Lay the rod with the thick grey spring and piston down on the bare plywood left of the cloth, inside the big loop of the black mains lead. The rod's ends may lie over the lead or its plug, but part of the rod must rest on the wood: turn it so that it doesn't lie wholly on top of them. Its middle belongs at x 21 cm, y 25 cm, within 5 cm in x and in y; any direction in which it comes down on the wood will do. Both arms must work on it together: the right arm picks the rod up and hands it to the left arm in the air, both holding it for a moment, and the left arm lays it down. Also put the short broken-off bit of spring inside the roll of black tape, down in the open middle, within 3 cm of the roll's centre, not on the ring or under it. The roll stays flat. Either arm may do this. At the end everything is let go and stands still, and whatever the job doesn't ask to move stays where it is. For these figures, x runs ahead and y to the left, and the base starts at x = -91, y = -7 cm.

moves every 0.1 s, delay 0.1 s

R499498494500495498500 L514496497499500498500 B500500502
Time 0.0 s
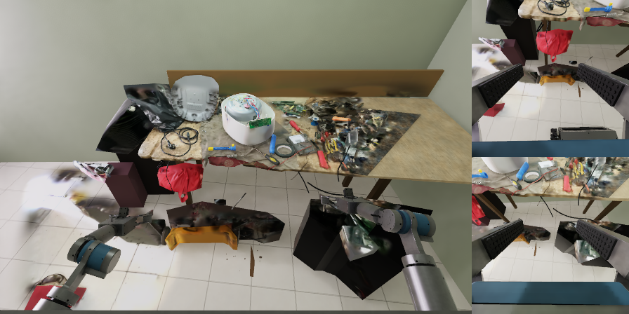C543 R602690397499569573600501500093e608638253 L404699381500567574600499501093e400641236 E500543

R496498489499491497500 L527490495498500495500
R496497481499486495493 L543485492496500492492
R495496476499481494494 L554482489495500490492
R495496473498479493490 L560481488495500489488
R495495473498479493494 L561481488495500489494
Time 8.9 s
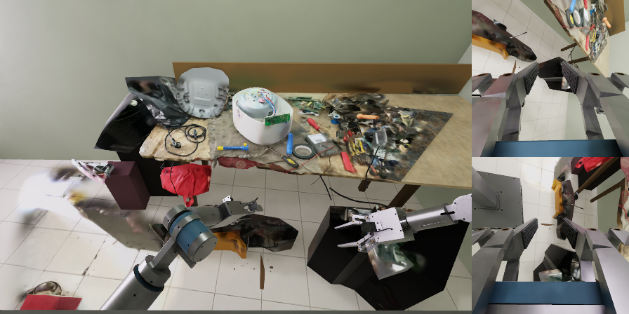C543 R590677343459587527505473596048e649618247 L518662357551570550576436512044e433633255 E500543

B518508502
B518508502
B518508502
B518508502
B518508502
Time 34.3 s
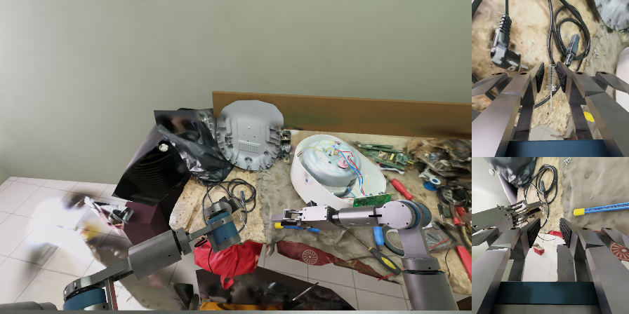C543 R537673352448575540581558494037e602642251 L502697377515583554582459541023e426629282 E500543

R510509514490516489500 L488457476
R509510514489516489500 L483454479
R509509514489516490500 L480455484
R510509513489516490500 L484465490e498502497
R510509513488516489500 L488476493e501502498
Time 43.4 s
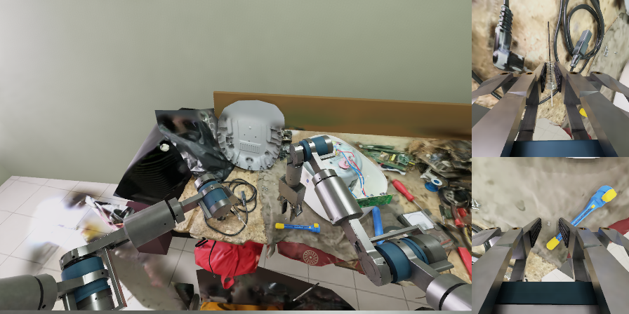C543 R554697372511599509561500421034e574617294 L502701378522591535579462548015e424619294 E500543

L500499499
hold
L500500500500500500514
L500500500500500500506
hold
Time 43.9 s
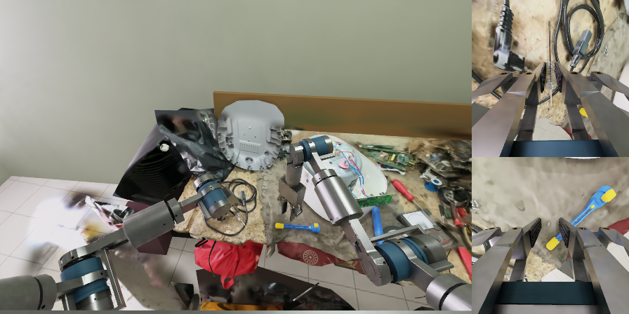C543 R554697372511599509561500421034e574617294 L502701378523591535579462548019e423620294 E500543

hold
hold
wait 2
L498489496
L495478492
L490466486
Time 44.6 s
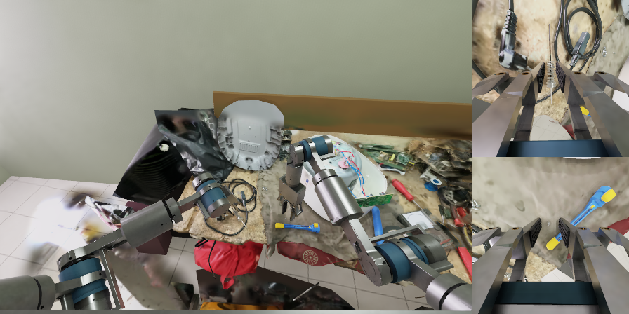C543 R554697372511599509561500421034e574617294 L500697377522591535579462548021e422620294 E500543

L486456482
L483454480
L482456479
L487467485500500500504
L490477489
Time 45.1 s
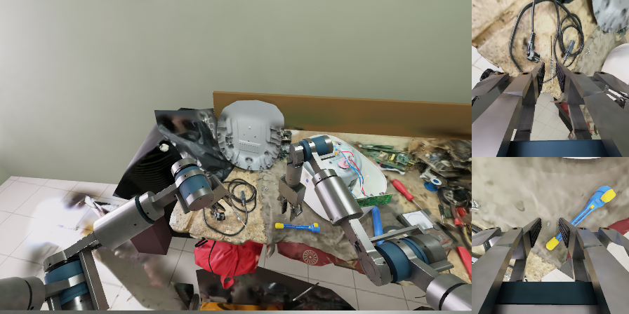C543 R554697372511599509561500421034e574617294 L493675367522591535579462548021e415622294 E500543

L495489494
L499497499
L500500500
hold
R501502500500500500495
R500504500500501500495
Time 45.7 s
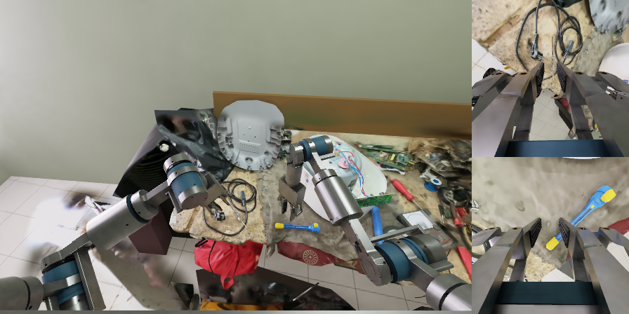C543 R554697372511599509561500421033e574617294 L491671365522591535579462548023e413622294 E500543

R500505500500501500495
R500504500
R500503500
R500504500500502500495
R500504501500502500495
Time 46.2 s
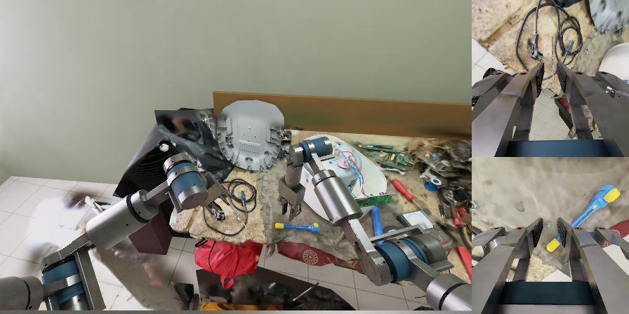C543 R554699372511599509561500420027e574617294 L491671365522591535579462548023e413622294 E500543

R500504501
R499504501500501500500
R500504500
R500503500499501500495
R500504500500502500495
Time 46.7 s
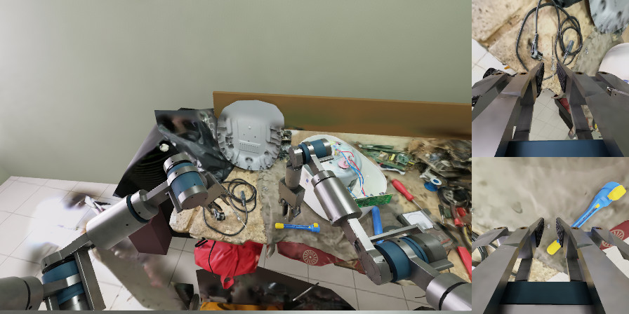C543 R554701372511599508559500419023e574617294 L491671365522591535579462548023e413622294 E500543

R499504501
R499504500
R500503500
R500504500
R500504500
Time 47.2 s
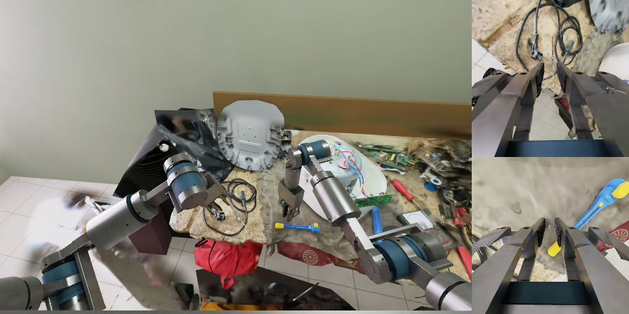C543 R554702373511599508558500418019e574616294 L491671365522591535579462548023e413622294 E500543

R500500500
R500500500
hold
hold
R500501500500500500495
R500501500500500500495
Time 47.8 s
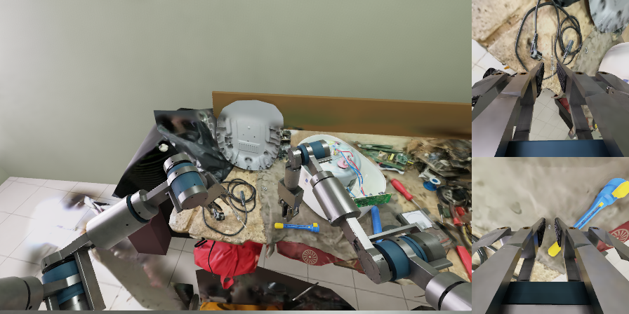C543 R554702373511599508558500418018e574616294 L491671365522591535579462548023e413622294 E500543

R500501500500500500495
R500501500500500500495
R500500500500500500495
R500501500500500500495
R500500500500500500495
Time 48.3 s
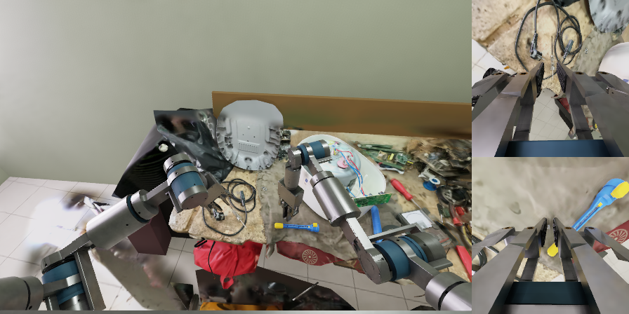C543 R554702373511599508558500418012e574616294 L491671365522591535579462548023e413622294 E500543

R500500500500500500495
R500500500500500500495
hold
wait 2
R499491500500500500507
R500482500
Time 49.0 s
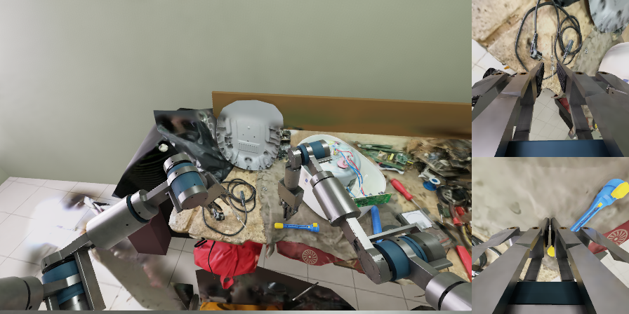C543 R554702373511599508558500419004e574616294 L491671365522591535579462548023e413622294 E500543

R500480500
R500480501
R500489501
R500497500
hold
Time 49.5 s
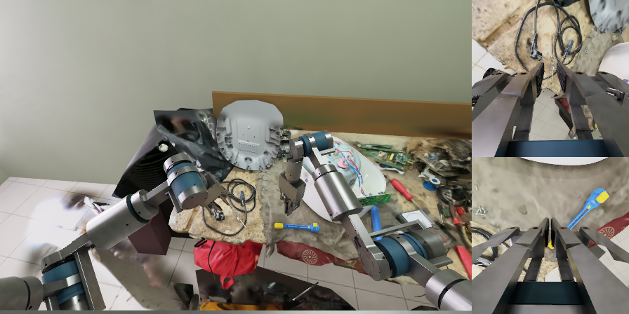C543 R554694373512599508558500418004e574616294 L491671365522591535579462548023e413622294 E500543

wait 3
R506498492502495498500
R511497483504491497500
R519495473506486495500
R525494465508481493500
R529495463509480493500
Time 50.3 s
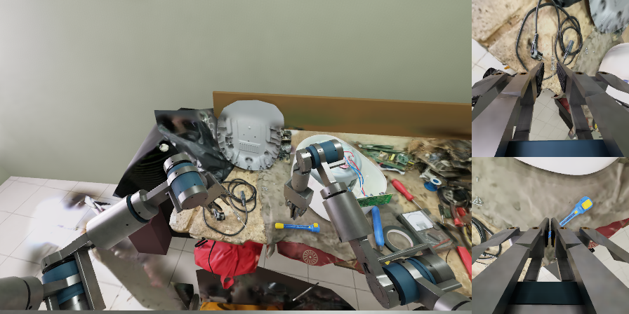C543 R559690365515597518572502430004e580627284 L491671365522591535579462548023e413622294 E500543

R531496464508480493500
R534497467508480493500
R535497471508479493500
R545497472505481495500
R555498472501483498500
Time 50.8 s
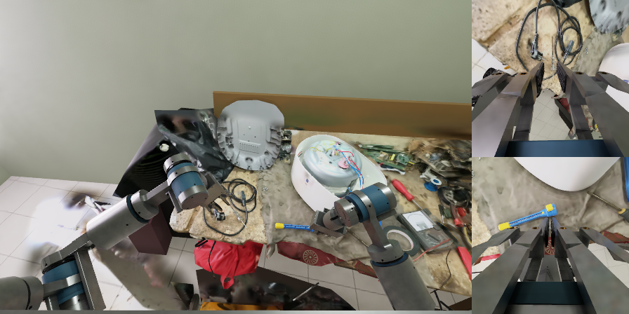C543 R576687348515591539593501464004e604640259 L491671365522591535579462548023e413622294 E500543

R561499478500484500500
R562500483500484500500
R564501488500484500500
R564501492500484500500
R563500497498487500500
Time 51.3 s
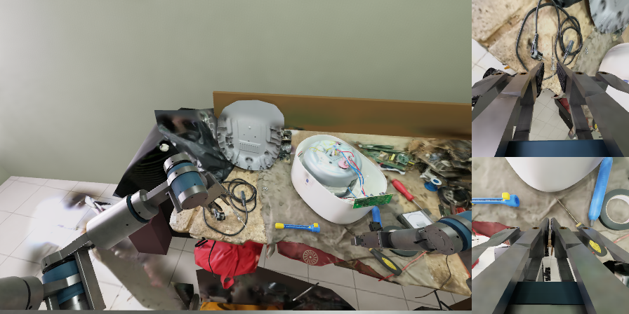C543 R607687339502591542600500496004e637633239 L491671365522591535579462548023e414622294 E500543

R564500500495490500500
R562500507493493499500
R561500512491495499500
R559501516490496499500
R556503518490496499500
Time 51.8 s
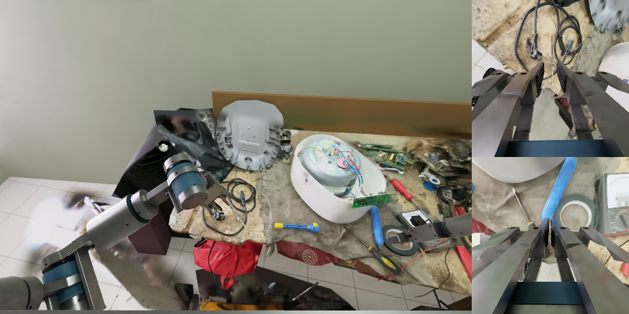C543 R637688341497595532599499512004e654621238 L491671365522591535579462548023e413622294 E500543

R534511516495498500500
R515518514
R506513506
R501504502
hold
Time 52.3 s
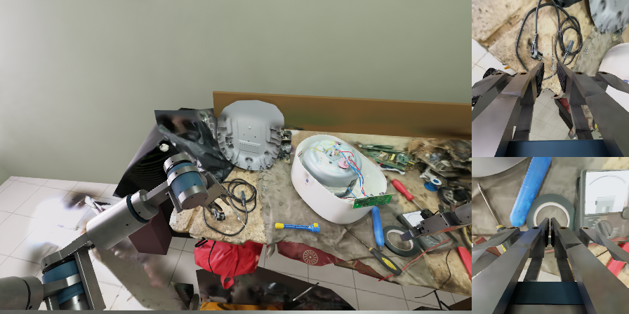C543 R653693347496597523599500516004e654619250 L491671365522591535579462548023e413622294 E500543

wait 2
R501508504
R502516507
R502516506
R501513504
R500511502
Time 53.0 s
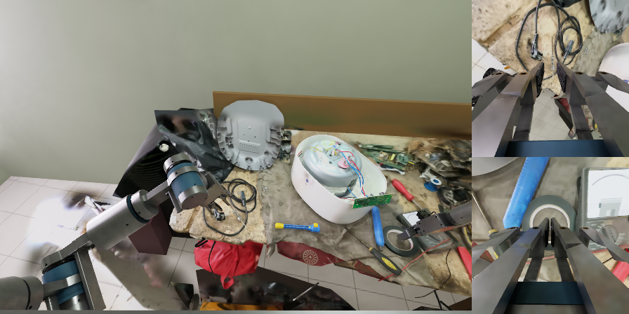C543 R654698349496597524599500516004e652620251 L491671365522591535579462548023e413622294 E500543

R500509501
R500505500500500500515
R500502500500500500515
R500501500500500500511
hold
